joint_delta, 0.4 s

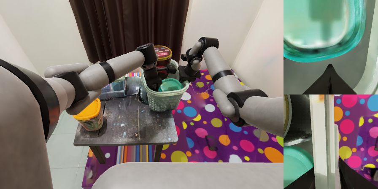R joints -34 0 -1 -69 20 85 1, 630 -149 131, 25 16 -95, 10 -98 -14, 23. L joints -49 15 -52 -82 -11 54 -72, 555 -4 143, -6 -27 -96, -98 -14 10, 0. Torso joints 644. Base. Camera 63 58 619, 70 1 -72, 1 -100 -1

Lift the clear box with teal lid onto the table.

R502504495497500523498506 L521479500533485482514500 B500500500
